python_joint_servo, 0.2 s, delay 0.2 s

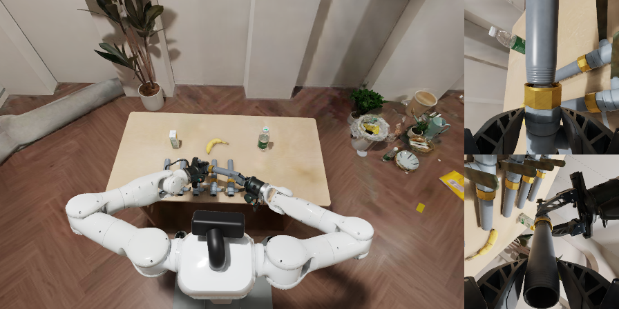R joints -30 -21 -6 -117 -61 5 -14, 415 -35 208, 52 83 -19, -38 43 82, 33. L joints 11 -21 14 -119 -14 18 -8, 460 102 165, 62 -52 -58, -68 1 -73, 40. Camera -153 -35 1273, 54 1 -84, 6 -100 2
right.servo_j([-0.522, -0.365, -0.107, -2.039, -1.063, 0.083, -0.238])
right.gripper.move(0.033)
left.servo_j([0.201, -0.367, 0.253, -2.082, -0.238, 0.311, -0.140])
left.gripper.move(0.040)

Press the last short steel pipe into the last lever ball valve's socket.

right.servo_j([-0.525, -0.381, -0.109, -2.031, -1.062, 0.088, -0.230])
right.gripper.move(0.017)
left.servo_j([0.201, -0.367, 0.253, -2.082, -0.237, 0.311, -0.139])
left.gripper.move(0.022)
